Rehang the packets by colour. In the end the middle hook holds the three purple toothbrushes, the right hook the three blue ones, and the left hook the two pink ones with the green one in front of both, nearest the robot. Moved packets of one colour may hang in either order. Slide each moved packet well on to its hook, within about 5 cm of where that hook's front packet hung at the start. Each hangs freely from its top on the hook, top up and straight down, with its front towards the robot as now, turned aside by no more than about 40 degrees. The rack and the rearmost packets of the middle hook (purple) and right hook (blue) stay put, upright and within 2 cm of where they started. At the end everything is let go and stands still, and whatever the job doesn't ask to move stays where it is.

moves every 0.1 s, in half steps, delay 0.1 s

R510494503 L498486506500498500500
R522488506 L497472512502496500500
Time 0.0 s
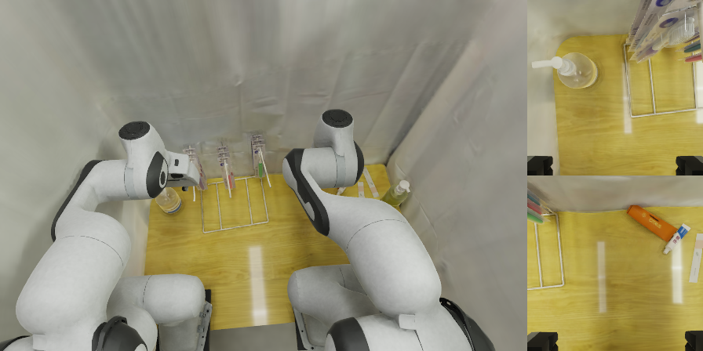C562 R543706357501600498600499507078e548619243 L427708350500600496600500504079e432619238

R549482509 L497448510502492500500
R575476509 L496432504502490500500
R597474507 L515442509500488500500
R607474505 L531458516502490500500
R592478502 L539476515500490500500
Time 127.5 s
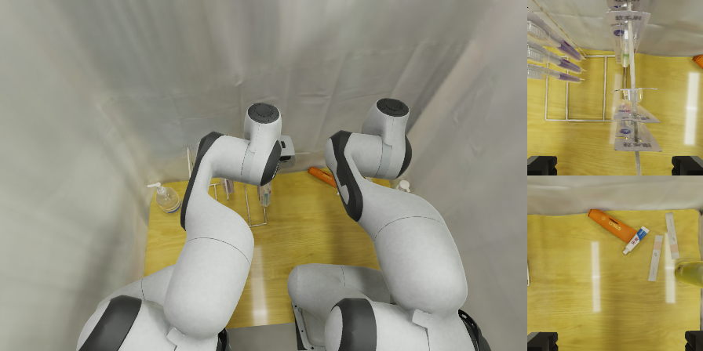C562 R572699359501600498600500507078e547619245 L498698357495600502599505516074e462624244

L520534501489500489500
L516536505493500488500
L517538507495500488500
L517536509495500488500
L517534511495500488500
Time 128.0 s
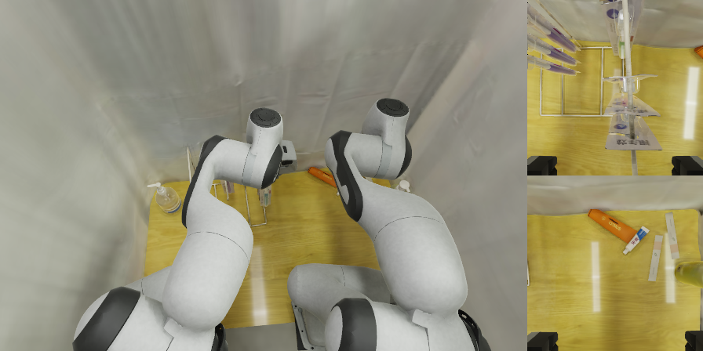C562 R572699359501600498600500507078e547619245 L498703356496600500599504516074e461623246

L517528513495500488500
L517526515495500488500
L517524515495500490500
L517522517495498490500
L517520519495498490500
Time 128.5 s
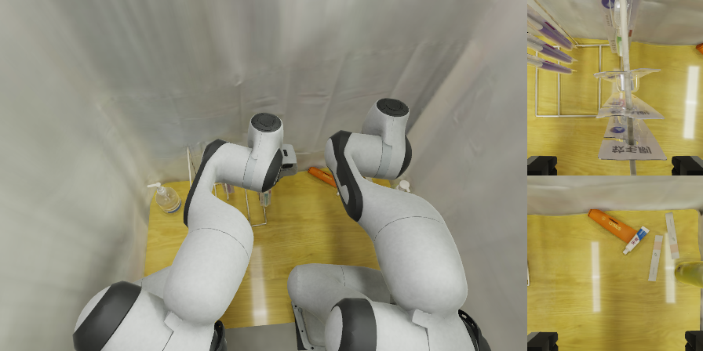C562 R572699359501600498600500507078e547619245 L499707355496600499599504515074e461622247

L515514519495498490500
L511510519495500490500
L511508519495500490500
L511506519495500490500
L511506517497500490500
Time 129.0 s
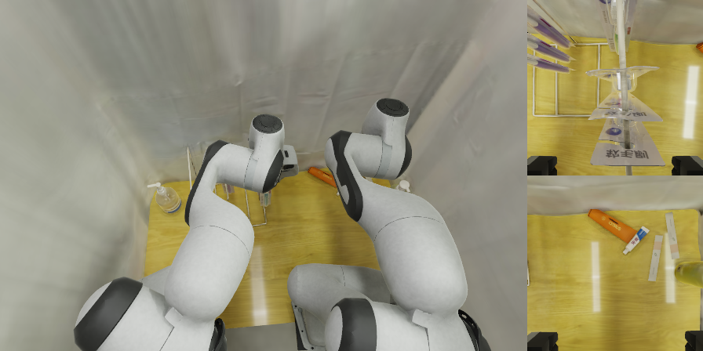C562 R572699359501600498600500507078e547619245 L500708356496600500599504516074e461621249

L511506515495500490500
L511504511495500492500
L509502507496500494500
L506498504
L504498500
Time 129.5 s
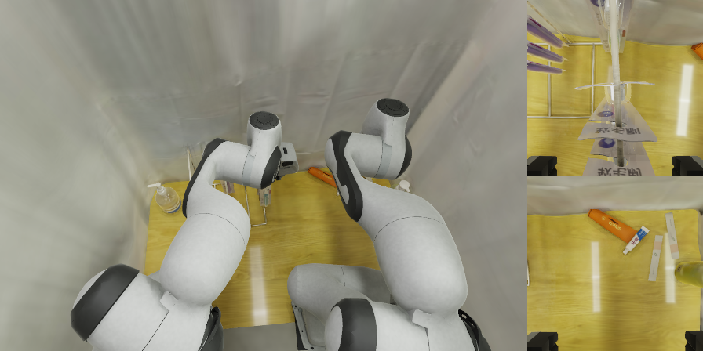C562 R572699359501600498600500507078e547619245 L501709358501600497599500516074e459620253

L502498498
L500498496
L498498496
L496498496
L494498496
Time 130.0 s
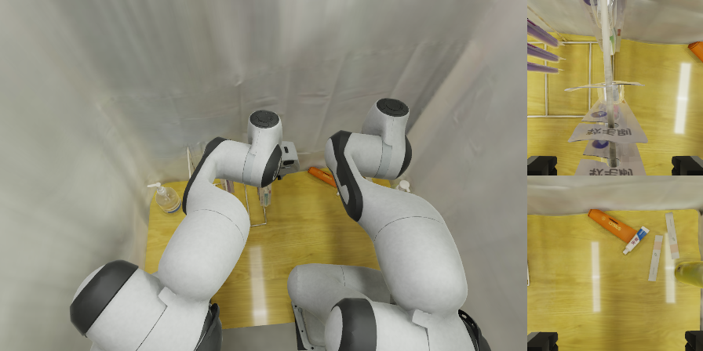C562 R572699359501600498600500507078e547619245 L502709358501600497599499516074e459620254

L494498496
L494498496
L494498498
L494498498
L494498496
L494498496
L494500496
L494500496
L496502496
hold
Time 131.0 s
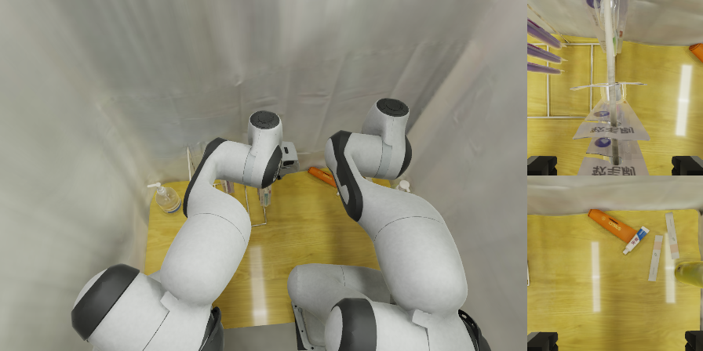C562 R572699359501600498600500507078e547619245 L501708358500600498599500516074e459620252

Le475488516
Le450476531
Le427468547
L506506502e408462566
L514516505e402460587
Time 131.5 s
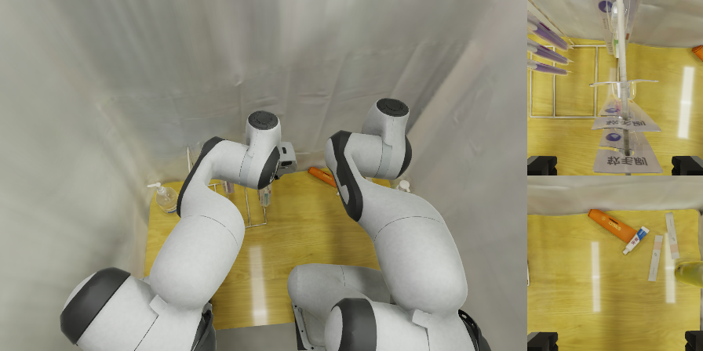C562 R572699359501600498600500507078e547619245 L499706357498600500599501516074e454618254

L515524507494502496500e405464599
L511524509494502496500
L507518508
L500502506
L498482504
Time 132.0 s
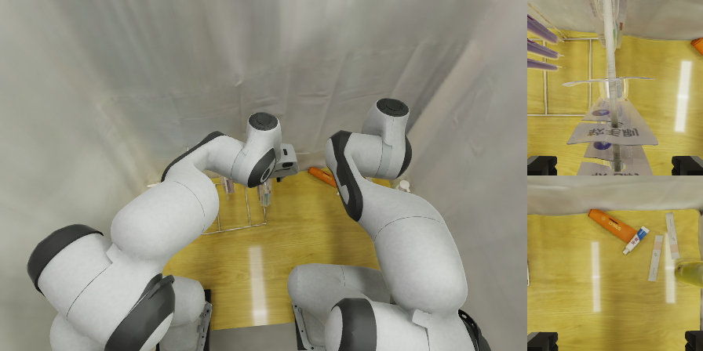C562 R572699359501600498600500507078e547619245 L501712358501600495599499515074e442614266

L498472502506500504500
L496474498506498502500
L492482495
L489490491
L489496491
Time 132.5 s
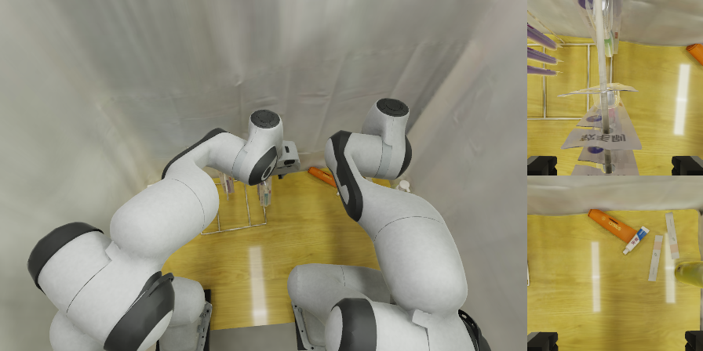C562 R572699359501600498600500507078e547619245 L502708359501600498599499516074e442614266

L491502491
L493506492
L496508494
L498506498
hold
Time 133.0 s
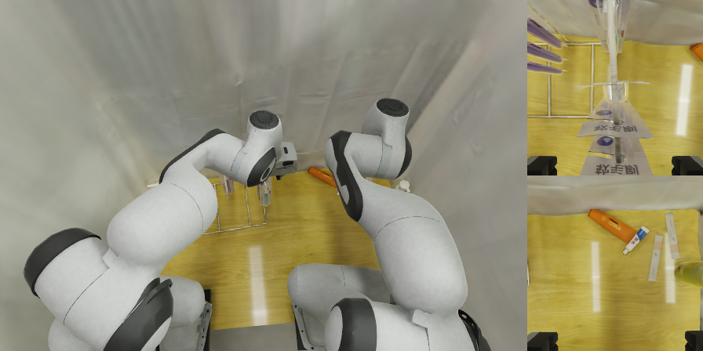C562 R572699359501600498600500507078e547619245 L501709358500600498599500516074e442614264

hold
L504500502
L504500502
L504500502
L504500502
L504500502
hold
L502500502500500500495
L502500500500500500495
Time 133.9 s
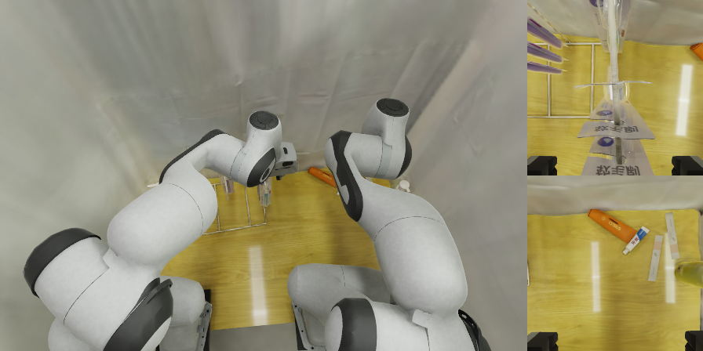C562 R572699359501600498600500507078e547619245 L501709358500600498599500516069e442614264

L502500500498500500495
L502500500498500500495
L502500500498500500495
L502500500498500500495
L502500500498500500495
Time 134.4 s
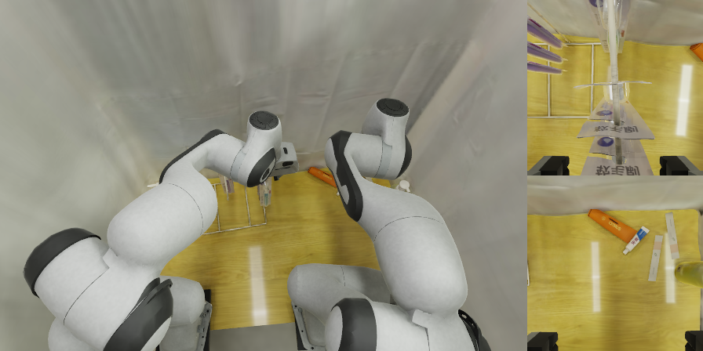C562 R572699359501600498600500507078e547619245 L501708358500600498599500516057e442614264

L502500500498500500495
L502500500498500500495
L502500500498500500495
L502500500498500500495
L502500500498500500495
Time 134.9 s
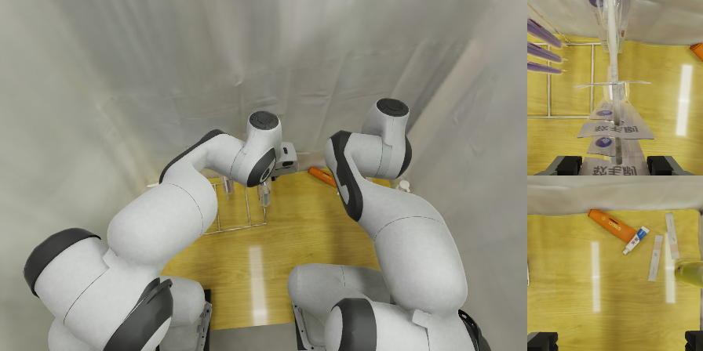C562 R572699359501600498600500507078e547619245 L501709358500600498599500516043e442614264

L502500500498500500495
L502500502500500500495
L502500502500500500495
L502500502500500500495
L504494504500500500507
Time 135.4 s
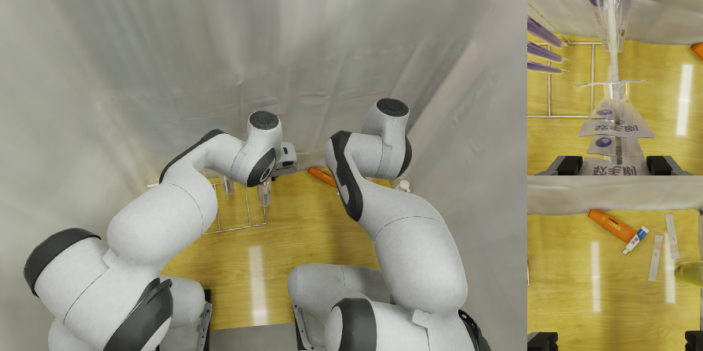C562 R572699359501600498600500507078e547619245 L501708358500600498599500516041e442614264

L507488508
L506490504
L504494502
L499498488
L496502476
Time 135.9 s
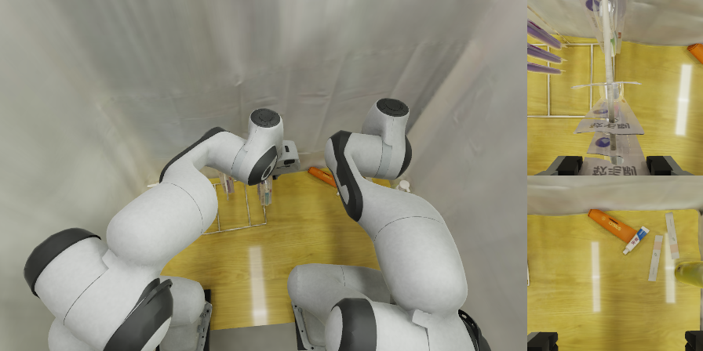C562 R572699359501600498600500507078e547619245 L502707358500600498599500516041e442614264

L500500464
L501500454
L498500446
L496498442
L492496438506500502500
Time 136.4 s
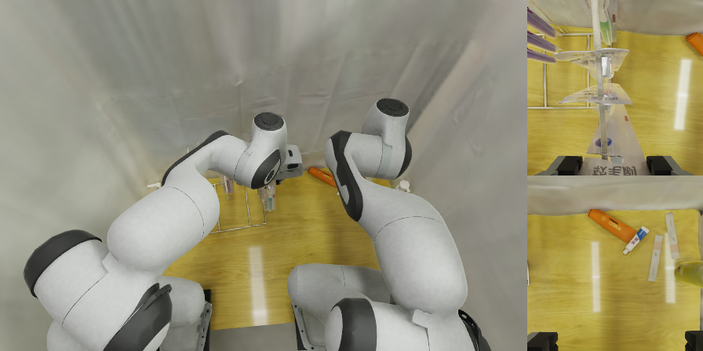C562 R572699359501600498600500507078e547619245 L505707352501600495599500515041e441614261

L490496439506500502500
L488496439506500502500
L486498439506498502500
L474500442508498501500
L460500445508498501500
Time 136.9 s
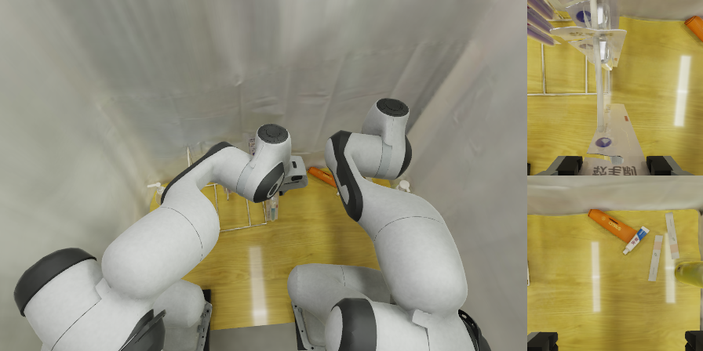C562 R572699359501600498600500507078e547619245 L507707343501600494599500515041e440615254

L431500455508498501500
L405500460508498501500
L406498470506500502500
L398496475506502500500
L394496475506504498500
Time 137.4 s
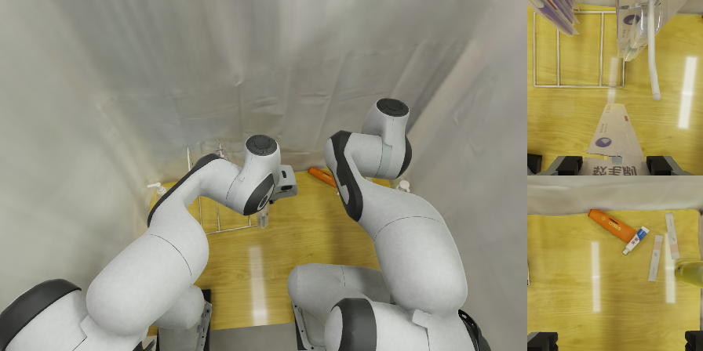C562 R572699359501600498600500507078e547619245 L496708337499600495598502518041e436618243

L398496477506504498500
L402498477508504497500
L414498478508504497500
L427500481508506497500
L437500490506506500500
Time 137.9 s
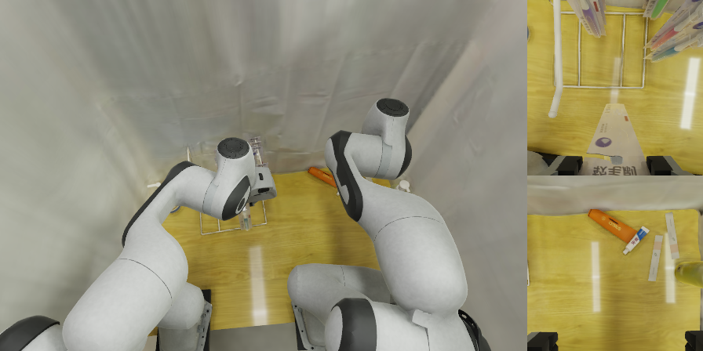C562 R572699359501600498600500507078e547619245 L482707335500600495598501518041e433621234

L446502498506506500500
L452502505506506500500
L460502505506506502500
L465502510506506504500
L467502514506506504500
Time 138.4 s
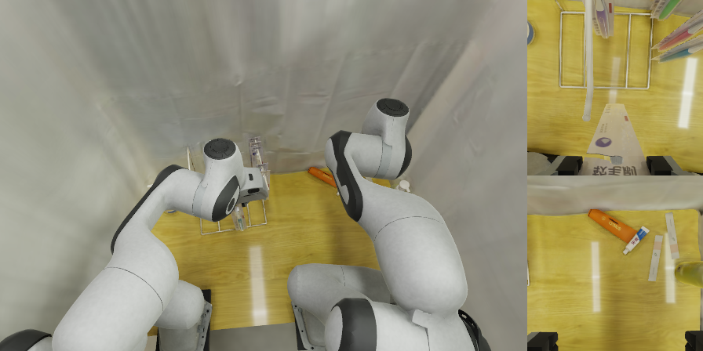C562 R572699359501600498600500507078e547619245 L478707335502600495598499518041e431622232

L467502514506506504500
L469502518506506504500
L471502518506506504500
L473502518506506504500
L473502518506506504500
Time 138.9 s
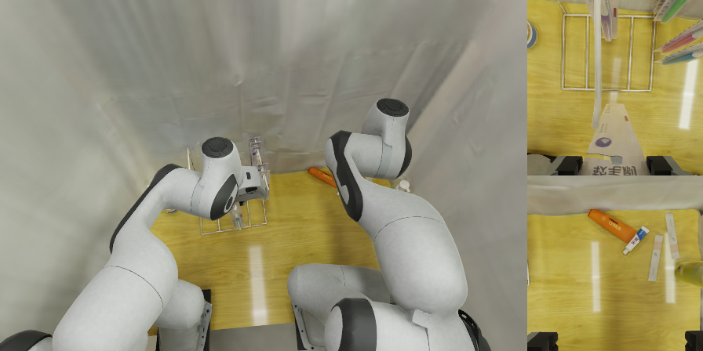C562 R572699359501600498600500507078e547619245 L476707336501600495598499518041e432622232

L475502518506506504500
L477502516506506502500
L479502515506506502500
L481502513506506502500
L481502513506506502500
L481502513506506504500
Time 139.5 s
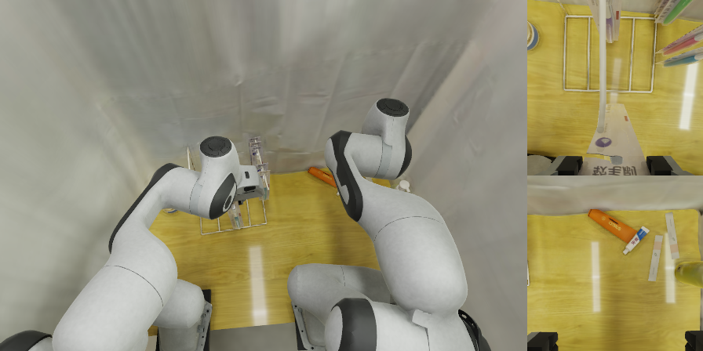C562 R572699359501600498600500507078e547619245 L475707337501600496598499518041e432622232

L483504511504506502500
L486504507
L492506501
L496504498
L500504498
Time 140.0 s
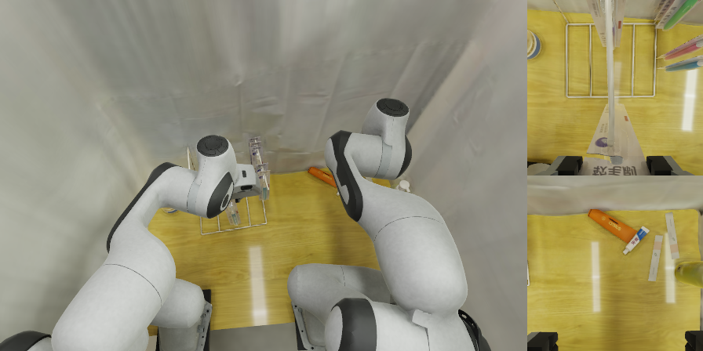C562 R572699359501600498600500507078e547619245 L473707339501600497599500515041e432622232

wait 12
L504500502
L506500506
L505500510
L503500512
L503500516
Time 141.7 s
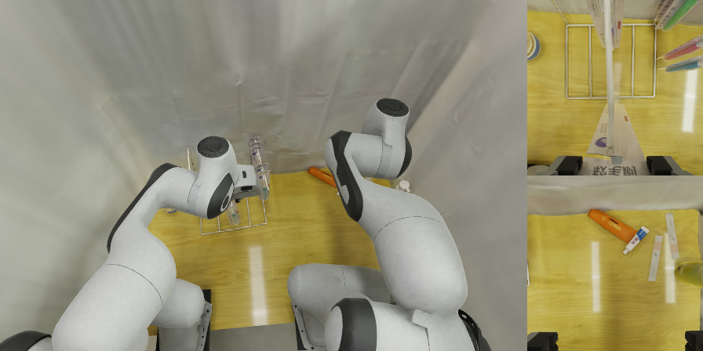C562 R572699359501600498600500507078e547619245 L473707339501600498599500515041e432622232

L501500518
L497502518
L493502520
L493502519
L493502519
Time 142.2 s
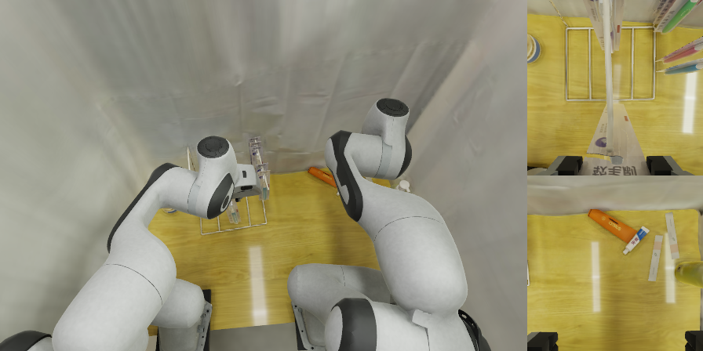C562 R572699359501600498600500507078e547619245 L473707340500600499599500515041e432622232

L495502516
L495500516
L495500516
L495500516
L497500516
L501500512
L503500508
hold
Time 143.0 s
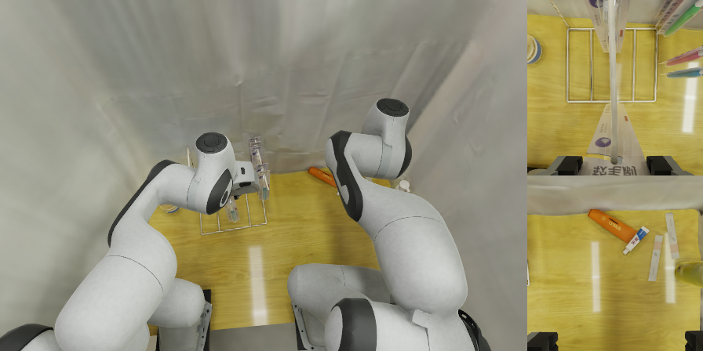C562 R572699359501600498600500507078e547619245 L473707342501600498599500516041e433621235

hold
L500498496
L498498494
L498498494
L498498494
L498498494
L498498494
L498498494
L498498494
L498498494
L498498494
L498498494
L498498494
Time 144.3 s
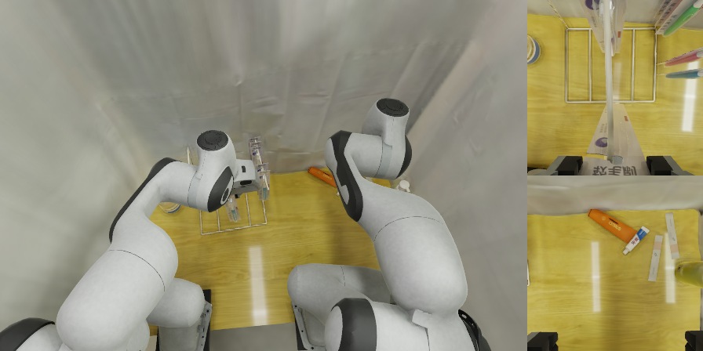C562 R572699359501600498600500507078e547619245 L473707343501600497599500515041e433620236

L498500494
L500502496
L500502498
hold
hold
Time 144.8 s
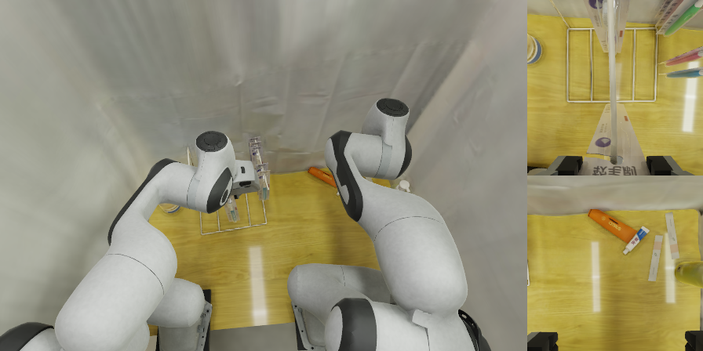C562 R572699359501600498600500507078e547619245 L472707342500600497599500515041e433621235

hold
L505504508
L505506514
L504508526
L503508538
L502508552
L500510562
L499510570
L499510576
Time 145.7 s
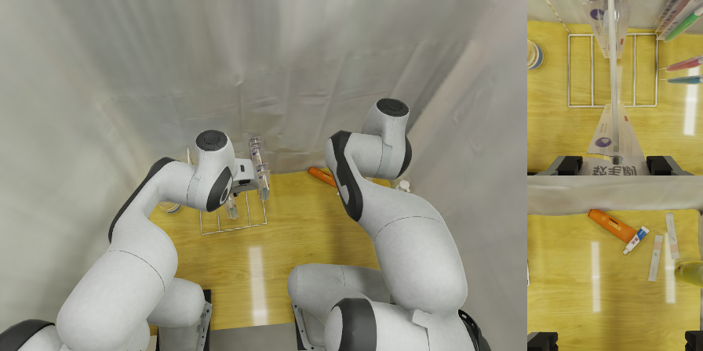C562 R572699359501600498600500507078e547619245 L471707345500600500599500515041e434620238

L499512578
L499512576
L502510564
L502510560
L500510556
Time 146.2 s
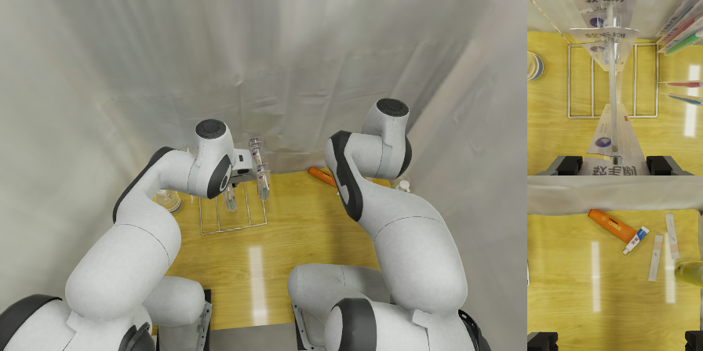C562 R572699359501600498600500507078e547619245 L470707353500600499599501515041e436617245

L500508554
L495510550
L495510548
L495510544
L493510543
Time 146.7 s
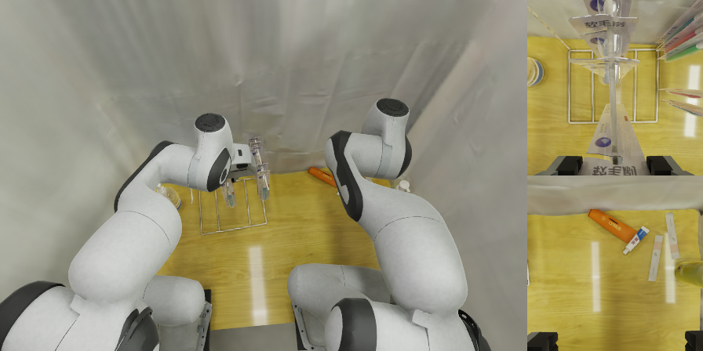C562 R572699359501600498600500507078e547619245 L469708357500600499599501515041e437616249

L491510539
L492510537
L496510534
L500510532
L500510530
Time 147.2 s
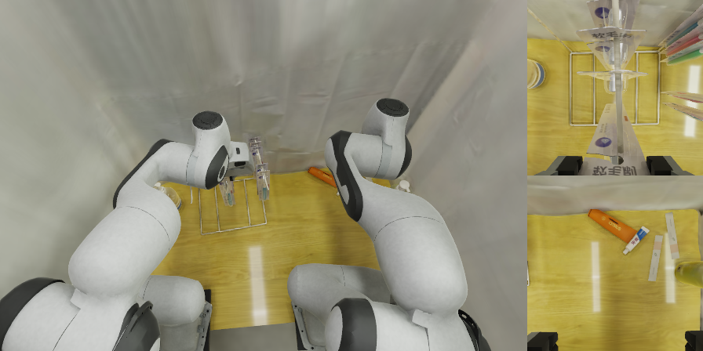C562 R572699359501600498600500507078e547619245 L468708358500600498599501515041e437615251

L500510530
L500510530
L500510528
L501512520
L503510512
L502506504
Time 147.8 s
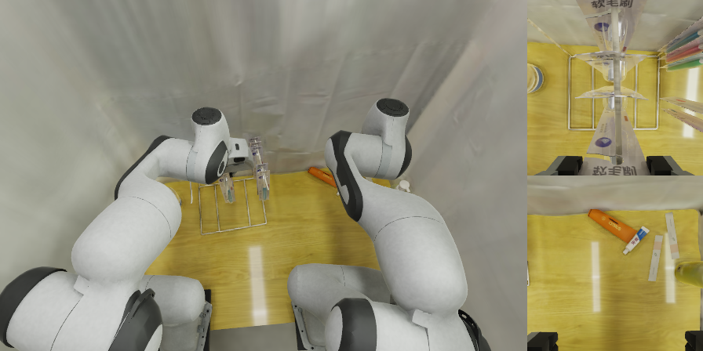C562 R572699359501600498600500507078e547619245 L468709362501600497599500515041e437615255

hold
L499498492
L499498490
L499498490
L499498490
L499498490
L499498490
L499498490
L497498490
L499498492
L499498492
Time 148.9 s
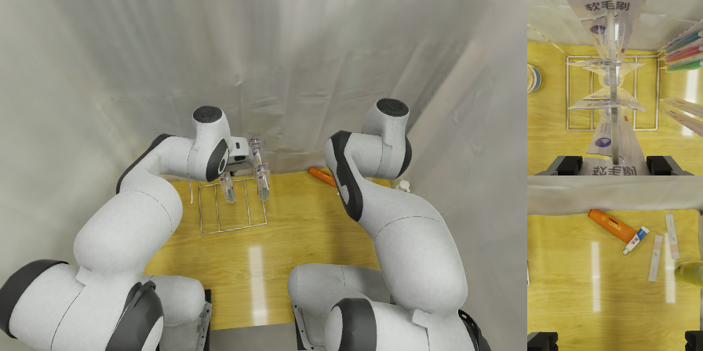C562 R572699359501600498600500507078e547619245 L468709362501600497599500515041e437614256

L500498494
hold
hold
hold
hold
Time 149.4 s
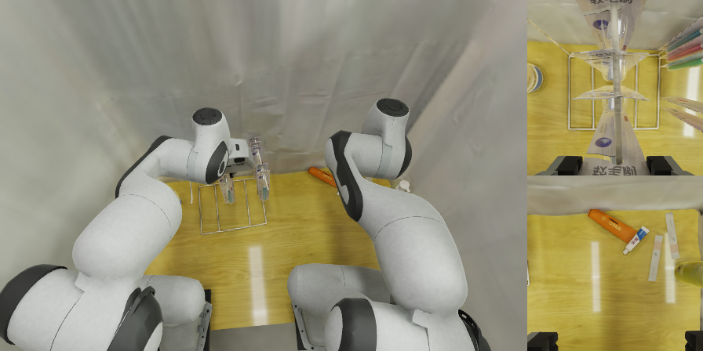C562 R572699359501600498600500507078e547619245 L468709361500600498599500515041e437614255

hold
L502500502500500500533
L502498502500500500533
L505486510500498500523
L507472516
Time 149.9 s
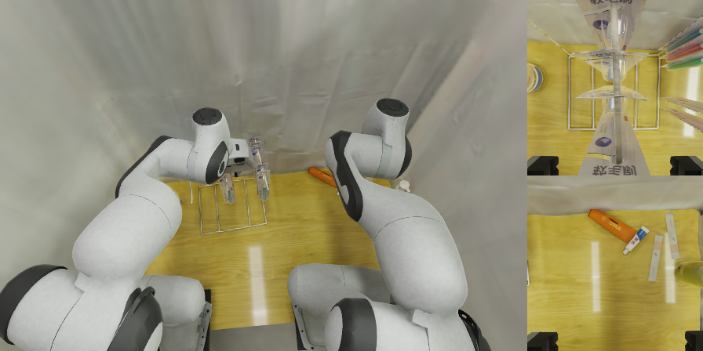C562 R572699359501600498600500507078e547619245 L468709361500600498599500515074e437615255

L505448516
L499428512
L515432511
L531440510
L557464512
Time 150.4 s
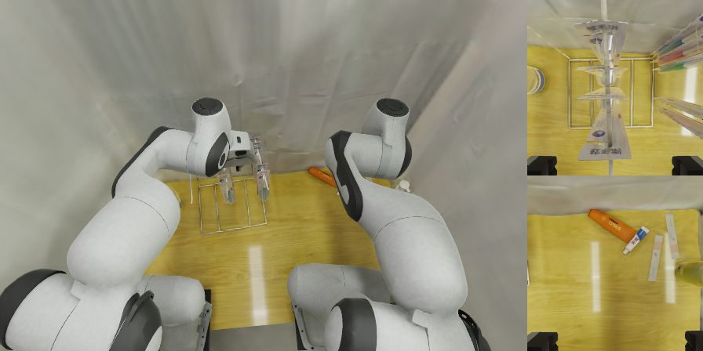C562 R572699359501600498600500507078e547619245 L470699363501600498599500514074e437615253

L581484513
L583498512
L591506516
L596510524494498498500
L598512527494496496500
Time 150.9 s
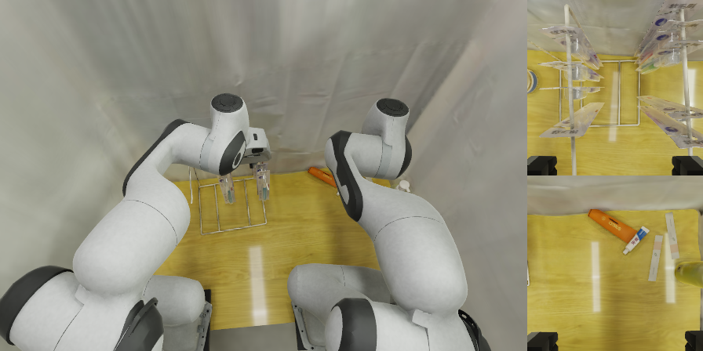C562 R572699359501600498600500507078e547619245 L483696362499600501599501514074e438615255

L598516525494496496500
L592520522494496496500
L568520521494496496500
L547530519496496498500
L531540516
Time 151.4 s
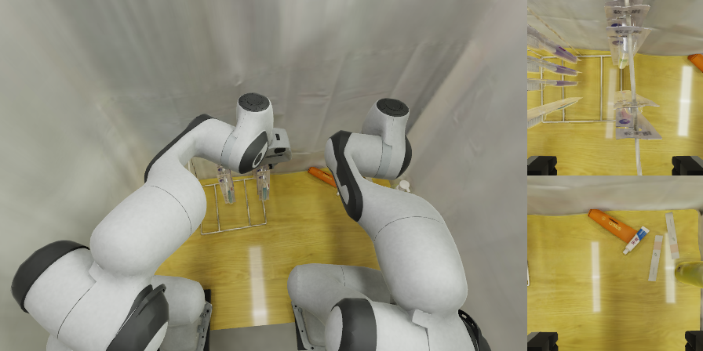C562 R571699359501600498600500507078e547619245 L496698362499600498599501514074e440614261

L521536515
L517540515
L515542515
L513542515
L511542515
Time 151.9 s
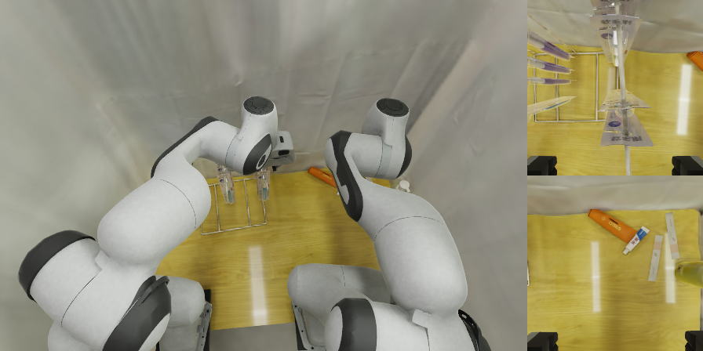C562 R571699359501600498600500507078e547619245 L498702362500600498599500514074e441614264

L511540515
L511536515
L511532515
L511530515
L511528517
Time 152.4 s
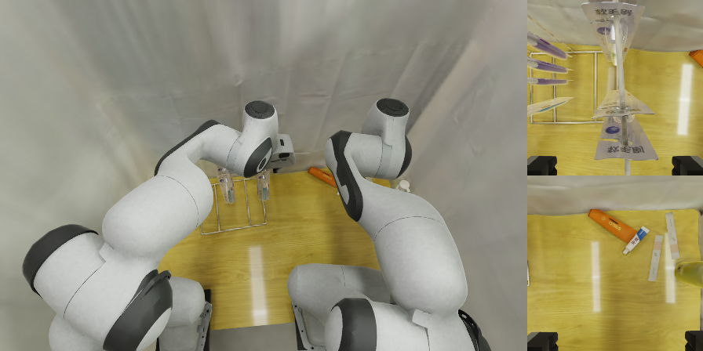C562 R571699359501600498600500507078e547619245 L498705362500600498599501514074e441614266

L513528519
L511526517
L511522515
L511520515
L509518515
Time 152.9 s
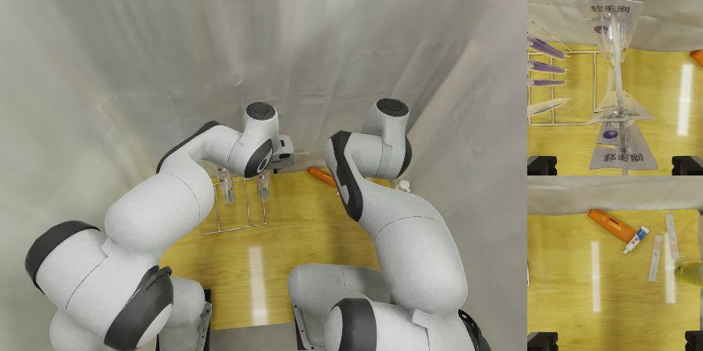C562 R571699359501600498600500507078e547619245 L499707363500600498599501514074e441613268

L509516515
L509516513
L507512510
L507504508
L504496506
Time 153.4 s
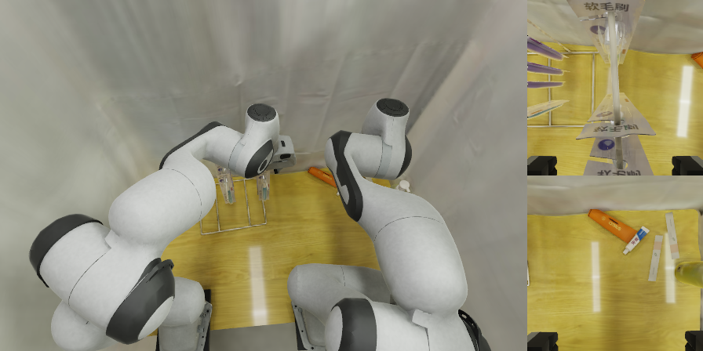C562 R571699359501600498600500507078e547619245 L500710364500600498599501516074e441613270

L504492504
L500492500
L498496498
L498498496
L496498496
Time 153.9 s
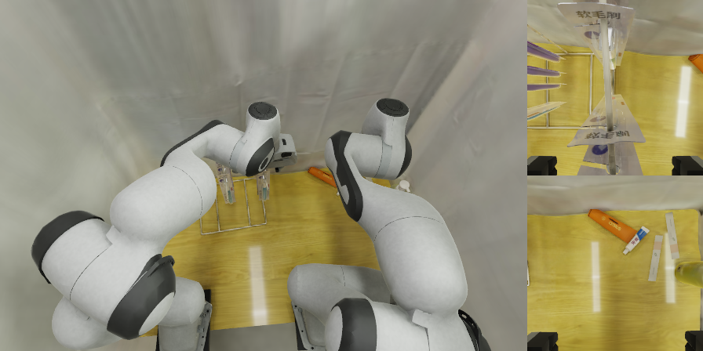C562 R571699359501600498600500507078e547619245 L500709365500600498599500516074e441614271

L496498496
L496498496
L496498496
L498498496
L498498498
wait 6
L498498498500500500495
L498498498500500500495
L498498498500500500495
